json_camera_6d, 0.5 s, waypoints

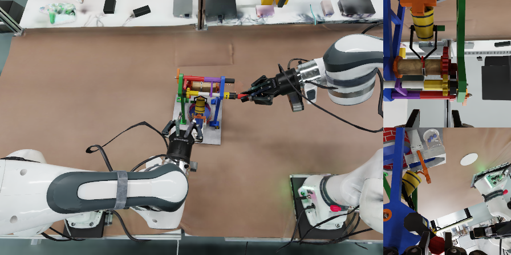R 190 -110 678, -86 25 45, -9 78 -62, 18. L -20 -40 662, 15 -84 52, -99 -12 8, 35. Camera 930, -3 -33 -94
{"right": {"position": [0.190, -0.110, 0.678], "rotation": [0.505, 0.571, 0.648, -0.091, 0.781, -0.617], "gripper": 0.018}, "left": {"position": [-0.020, -0.040, 0.662], "rotation": [0.006, 0.529, 0.849, -0.989, -0.125, 0.084], "gripper": 0.035}}

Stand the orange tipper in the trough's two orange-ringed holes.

{"right": {"position": [0.187, -0.101, 0.679], "rotation": [0.505, 0.566, 0.652, -0.090, 0.786, -0.612], "gripper": 0.000}, "left": {"position": [-0.019, -0.040, 0.662], "rotation": [0.005, 0.529, 0.848, -0.989, -0.120, 0.081], "gripper": 0.035}}
